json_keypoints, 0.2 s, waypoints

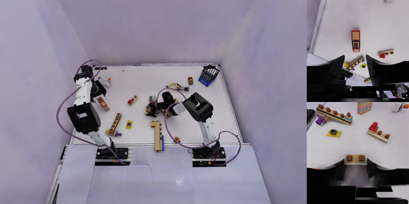R 303 86 18, 0 96 -27, 100 0 0, 63. L 336 411 149, 23 20 -95, 66 -75 0, 70. Camera -178 27 953, 51 1 -86, 0 -100 -2
{"right": {"points": [303.0, -29.2, 50.1, 261.2, 86.3, 17.8, 344.3, 86.6, 18.1]}, "left": {"points": [308.9, 387.4, 263.9, 365.7, 377.0, 149.4, 306.1, 444.8, 149.2]}}

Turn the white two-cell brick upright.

{"right": {"points": [301.5, -32.9, 45.1, 250.3, 82.2, 11.2, 352.5, 81.6, 9.2]}, "left": {"points": [309.1, 387.8, 263.6, 365.5, 376.5, 148.9, 306.4, 445.2, 148.9]}}
